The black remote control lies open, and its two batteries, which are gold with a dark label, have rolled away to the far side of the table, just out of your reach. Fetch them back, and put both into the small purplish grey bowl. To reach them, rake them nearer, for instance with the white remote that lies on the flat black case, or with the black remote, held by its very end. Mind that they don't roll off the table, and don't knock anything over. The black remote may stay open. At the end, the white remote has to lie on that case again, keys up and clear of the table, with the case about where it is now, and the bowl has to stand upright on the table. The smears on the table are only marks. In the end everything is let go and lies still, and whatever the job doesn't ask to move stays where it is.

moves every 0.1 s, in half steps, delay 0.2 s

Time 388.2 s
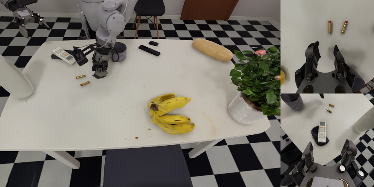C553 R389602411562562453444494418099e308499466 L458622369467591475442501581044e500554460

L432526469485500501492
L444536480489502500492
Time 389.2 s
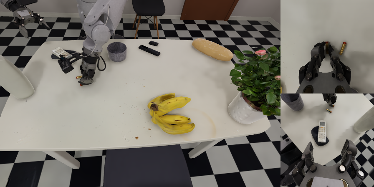C553 R389602411562562453444494418099e308499466 L444631362466588466442509581009e490548454

L506502500501500498493
L504502501
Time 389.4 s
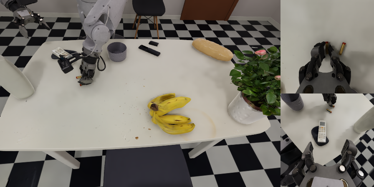C553 R389602411562562453444494418099e308499466 L443632363466588466442509581009e490548453

hold
hold
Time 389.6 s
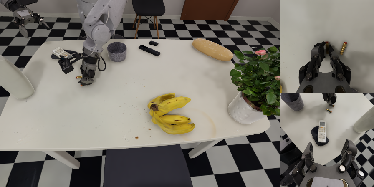C553 R389602411562562453444494418099e308499466 L444632362466588466442509581009e490548453

hold
hold
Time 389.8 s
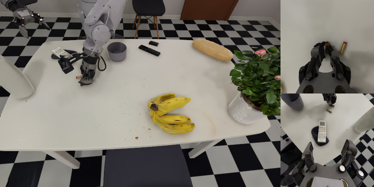C553 R389602411562562453444494418099e308499466 L444632362466588466442509581009e490548453

hold
L502488501
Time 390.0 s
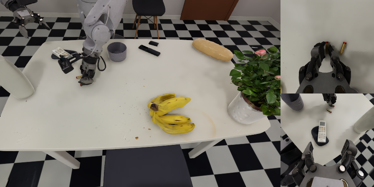C553 R389602411562562453444494418099e308499466 L444632362466588466442509581009e490548453

L504476501
L504444508503500497493
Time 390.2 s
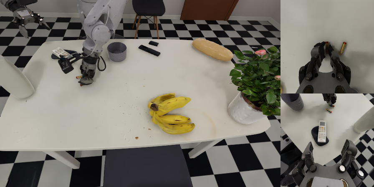C553 R389602411562562453444494418099e308499466 L444631363466588467442509581009e491548453

L505418515506500494493
L516416533508500495493
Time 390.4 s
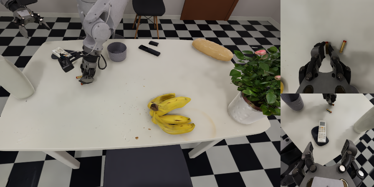C553 R389602411562562453444494418099e308499466 L445628363468589468442509581009e492549454

L530428553508500495493
L548462579509500493493
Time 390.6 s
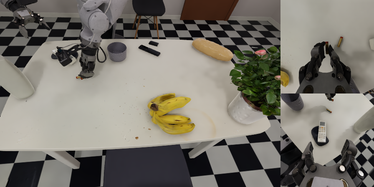C553 R389602411562562453444494418099e308499466 L447620366471591471442508581009e495552457

L556484597508500495493e562544565
L563498608511498493493e572538571
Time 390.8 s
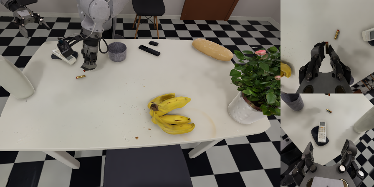C553 R389602411562562453444494418099e308499466 L450615371473593473442507581009e497554459

L567498607510500491493
L561496607509502493493
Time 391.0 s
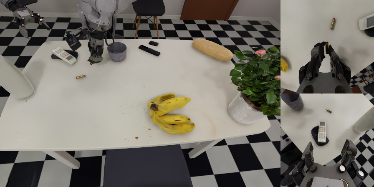C553 R389602411562562453444494418099e308499466 L457613383476595478442504581009e505560468

L563498608511500493493
L568498601510502489493e626458533
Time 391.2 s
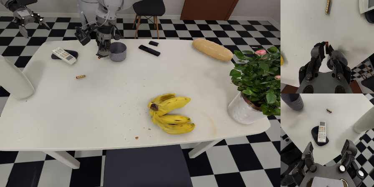C553 R389602411562562453444494418099e308499466 L464613394479596481442503581009e513562475

L566496594509502488493e609454535
L546494566503502492493
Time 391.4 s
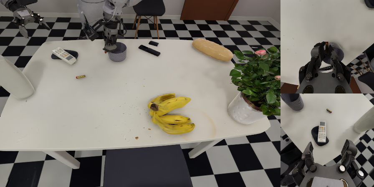C553 R389602411562562453444494418099e308499466 L469613403480597485441500581009e522561479

L529496544501502496493
L507498522e524484504
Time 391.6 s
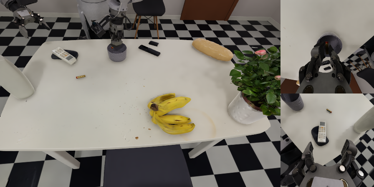C553 R389602411562562453444494418099e308499466 L477612414485598489441500581009e534556482

L502500507e515486495
hold
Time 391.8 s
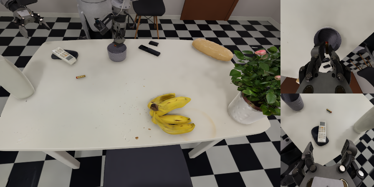C553 R389602411562562453444494418099e308499466 L479612418486598489442500581009e538555485

L498496499
L496498499
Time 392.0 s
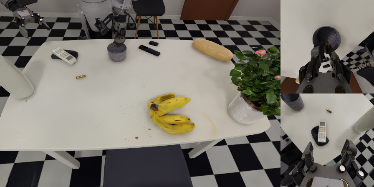C553 R389602411562562453444494418099e308499466 L479612419486598490442500581009e539553484

L496498499
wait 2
L499510497
L497520497
L497542497e504490484
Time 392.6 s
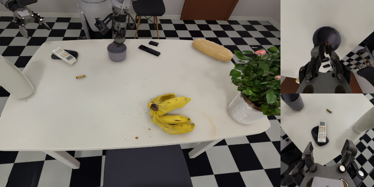C553 R389602411562562453444494418099e308499466 L479612418486598489442500581009e539553484

L493560495e502490482
L499560496
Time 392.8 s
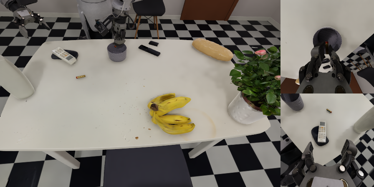C553 R389602411562562453444494418099e308499466 L478615418485598489442500581009e539553484

L498554495
L494534498
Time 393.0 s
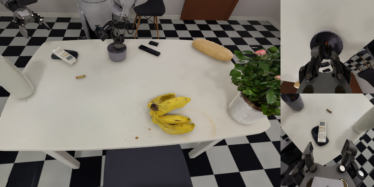C553 R389602411562562453444494418099e308499466 L478621417485598489442500581009e539553482

L499520502
L500510500500500500514e507486486
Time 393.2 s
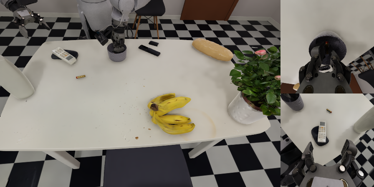C553 R389602411562562453444494418099e308499466 L477626416485598489442501581009e538553482

L499506502501500498514e511484483
L506502500501502498510
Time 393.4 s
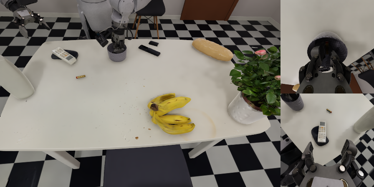C553 R389602411562562453444494418099e308499466 L477627416485598489442500581010e537553481

hold
L504502501
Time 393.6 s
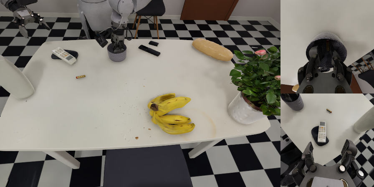C553 R389602411562562453444494418099e308499466 L477628417485598489442500581020e538552480

hold
hold
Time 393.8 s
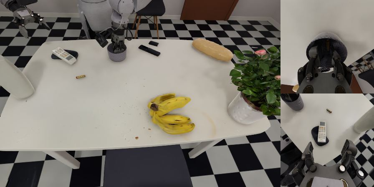C553 R389602411562562453444494418099e308499466 L477628417485598489442500582021e539552480

L504488501
L506476502
L506446502
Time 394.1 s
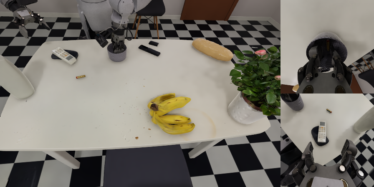C553 R389602411562562453444494418099e308499466 L477628417485598489442500582021e539552480

L508424503
L494430483497500503511e522466476
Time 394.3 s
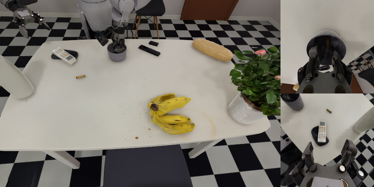C553 R389602411562562453444494418099e308499466 L478624418486598490442500582021e540550480

L476446466494502506511e510466461
L450478439490506509517
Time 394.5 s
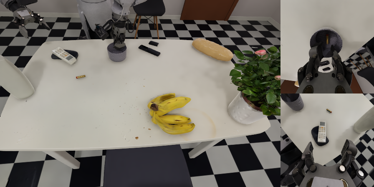C553 R389602411562562453444494418099e308499466 L478619418486599491442499582021e542549480

L423504419491508514511
L409518412491508514508
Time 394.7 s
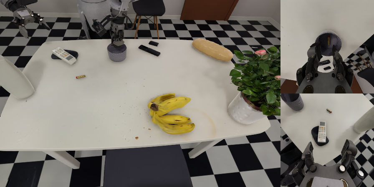C553 R389602411562562453444494418099e308499466 L475613413482598488443500582033e542546475

L409522405491506514500
L406526406490506516500
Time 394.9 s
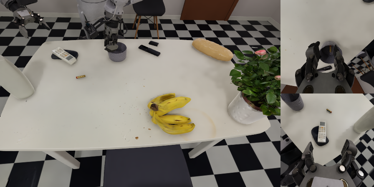C553 R389602411562562453444494418099e308499466 L466614404477596485445500584041e536547469

L409526405490506516500
L415524412493506514500
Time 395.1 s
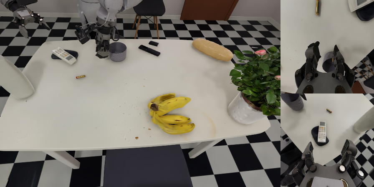C553 R389602411562562453444494418099e308499466 L457616395471594482447500585042e528548463

L420522416491506512500
L443516439493504508500
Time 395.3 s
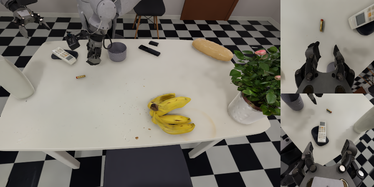C553 R389602411562562453444494418099e308499466 L449618387466592480449500586043e521548459

L463510461496502505500
L486506480
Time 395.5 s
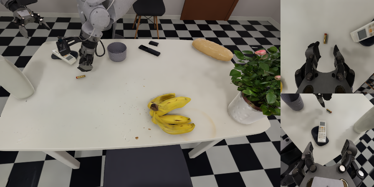C553 R389602411562562453444494418099e308499466 L439621377460589478452500587043e510546453

L495502496
L498500499
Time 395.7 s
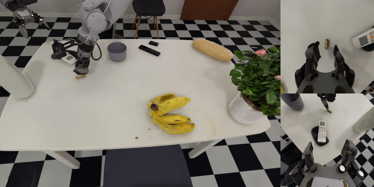C553 R389602411562562453444494418099e308499466 L437622374459588477452500588043e505545451

hold
L498512499500500500492
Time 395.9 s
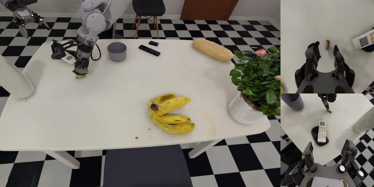C553 R389602411562562453444494418099e308499466 L436622373459588477452500588043e505545451

L498522499500500500492
L500540500500500500492
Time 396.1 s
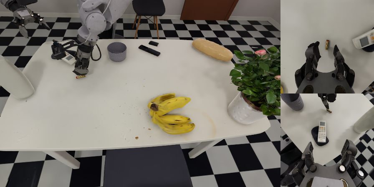C553 R389602411562562453444494418099e308499466 L437622373459588477452500588041e504545451

L499552502
L501540504
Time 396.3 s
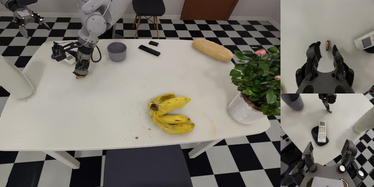C553 R389602411562562453444494418099e308499466 L436625373459588476452501588035e503545451

L499520504
L497508501502500501468
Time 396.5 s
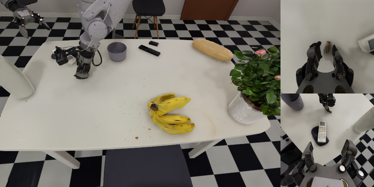C553 R389602411562562453444494418099e308499466 L437630373459588476452501588033e500545451

L497506501502500501468
L497502501500500500481
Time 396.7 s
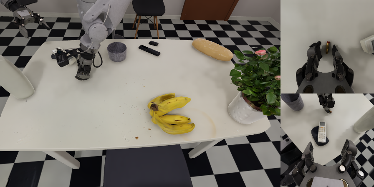C553 R389602411562562453444494418099e308499466 L437631373459588477452500588026e499545451

L497500501500500500492
L500500500500500500492
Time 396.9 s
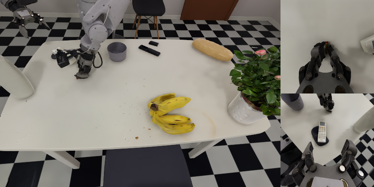C553 R389602411562562453444494418099e308499466 L436632373459588477452500588009e498545451

L502500501500500500492
hold
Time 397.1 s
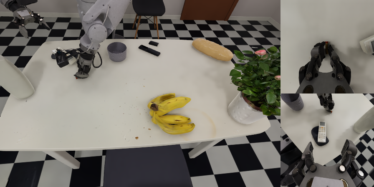C553 R389602411562562453444494418099e308499466 L436632373459588477452500588009e498545451

L502486501
L503472503501500498492
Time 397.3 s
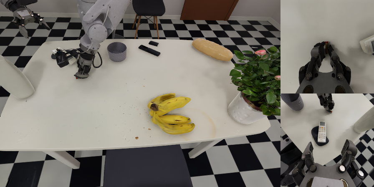C553 R389602411562562453444494418099e308499466 L436632373459588477452500588009e498545451

L509436510502500494492
L517406517505500491492
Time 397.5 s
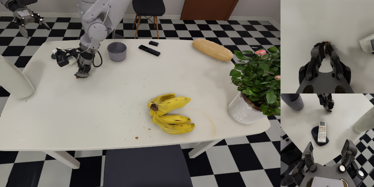C553 R389602411562562453444494418099e308499466 L437630374460589478452500588009e500545451

L537412539506502489492
L557436559505502487492
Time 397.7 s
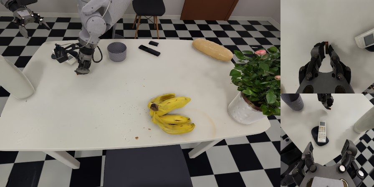C553 R389602411562562453444494418099e308499466 L439624376463591480452500588009e505545451

L582472585507500488492
L590490599506500489492e591522565
